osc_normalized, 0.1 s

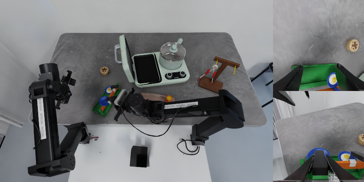R 140 135 200, 42 83 -35, 89 -45 -1, 17. L 182 339 221, 49 10 -87, 84 -32 44, 46. Camera -177 5 860, 49 2 -87, 2 -100 -1

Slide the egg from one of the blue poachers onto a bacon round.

[0.034, 0.065, -0.017, 0.000, 0.000, 0.000, 1.00, 0.000, 0.000, 0.000, 0.000, 0.000, 0.000, -0.04]
